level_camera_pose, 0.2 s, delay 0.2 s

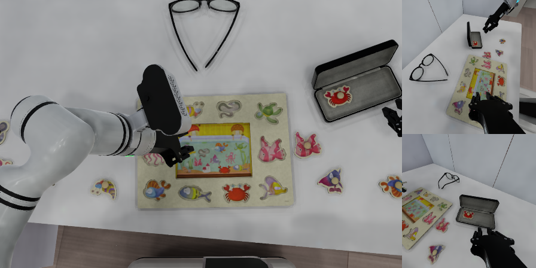R 329 794 228, -31 80 51, 85 -1 53, 24. L -61 769 165, 40 91 14, 33 0 -94, 26. Camera 852, -4 97 23, 100 4 0
R582699307469580551585499553024 L485692291540591514533500406026

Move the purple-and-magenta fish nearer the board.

R569699281462590522549500587025 L485692291540591514533500406025
